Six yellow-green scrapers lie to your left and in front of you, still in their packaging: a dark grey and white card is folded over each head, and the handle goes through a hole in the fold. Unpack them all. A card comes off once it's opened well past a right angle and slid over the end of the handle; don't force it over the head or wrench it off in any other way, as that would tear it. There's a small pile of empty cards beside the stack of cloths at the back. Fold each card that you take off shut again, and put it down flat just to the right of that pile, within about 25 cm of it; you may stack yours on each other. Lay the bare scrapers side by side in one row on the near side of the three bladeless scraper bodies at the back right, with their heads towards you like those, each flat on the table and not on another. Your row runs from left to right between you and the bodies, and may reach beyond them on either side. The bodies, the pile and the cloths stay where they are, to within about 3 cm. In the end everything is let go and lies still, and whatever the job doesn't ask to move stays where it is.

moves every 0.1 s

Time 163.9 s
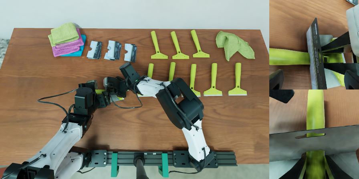C571 R467697316421561494495502600022 L463683309521570569594467505071

L498524486492500501500
L499520485493500501500
L499519485493500501500
L499519485493500501489
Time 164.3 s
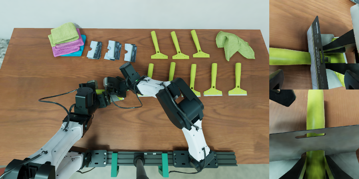C571 R467698316421561495495502600022 L463684309521570568594467505069

L498519485493500501489
L498517486494500501494
L499512491496500500500
L499506495
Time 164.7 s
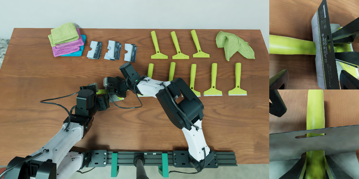C571 R467698316421561495495502600022 L463689306521574564595468506061

L500502498
L500499504500500500480
L499497509500500500480
L499497510501500500480
